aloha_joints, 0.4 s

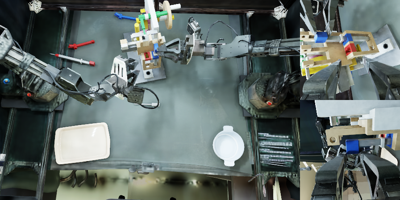R joints -20 -8 49 153 46 -71, 74 -20 256, 0 100 1, -1 1 -100, 21. L joints -22 -4 27 67 63 -29, 29 56 226, 65 -58 -50, -54 11 -83, 39. Camera -303 -5 972, 27 2 -96, 4 -100 -1
[-0.389, -0.078, 0.468, 1.172, 1.091, -0.510, 0.61, -0.347, -0.145, 0.855, 2.679, 0.796, -1.233, 0.33]

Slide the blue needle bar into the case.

[-0.389, -0.078, 0.468, 1.172, 1.091, -0.510, 0.59, -0.344, -0.113, 0.871, 2.706, 0.837, -1.266, 0.00]
